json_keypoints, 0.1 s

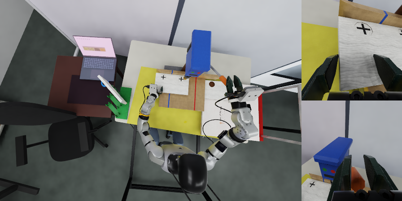R 430 -133 454, 98 20 -5, 21 -97 9, 21. L 450 168 116, 83 -24 -50, -11 -96 27, 61. Camera 234 196 884, 13 2 -99, 12 -99 0
{"right": {"points": [312.4, -157.9, 460.3, 425.5, -113.7, 452.7, 433.9, -153.2, 456.3]}, "left": {"points": [349.8, 196.2, 175.6, 445.2, 129.0, 126.6, 454.1, 206.2, 104.6]}}

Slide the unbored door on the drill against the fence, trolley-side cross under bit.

{"right": {"points": [312.4, -158.0, 460.3, 425.6, -114.0, 452.7, 433.9, -152.8, 456.4]}, "left": {"points": [352.9, 182.0, 177.7, 446.0, 111.4, 129.2, 458.1, 187.4, 107.8]}}
